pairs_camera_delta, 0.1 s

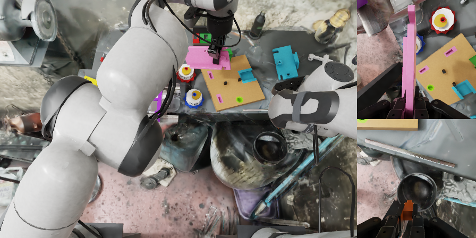R 380 21 916, 1 38 92, 96 -26 10, 17. L 127 -199 834, 5 60 80, 40 -75 53, 9. Camera 922, 1 -39 -92

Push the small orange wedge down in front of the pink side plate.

R: position x=+0 y=+0 z=+0 grip=-17 | L: position x=+3 y=+17 z=+30 rotation rx=+5.6 ry=+1.8 rz=+11.6 grip=-9
